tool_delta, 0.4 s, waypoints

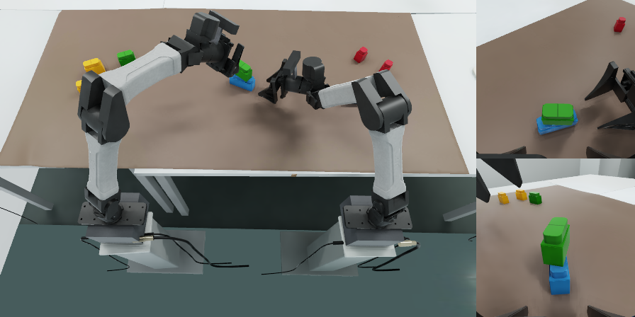R 102 824 691, -87 24 43, 45 5 89, 73. L -34 700 680, 53 59 61, 76 0 -65, 74. Camera 860, 0 90 44, 100 0 0

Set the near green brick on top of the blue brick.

R542500481500508494501 L500500504500502500500
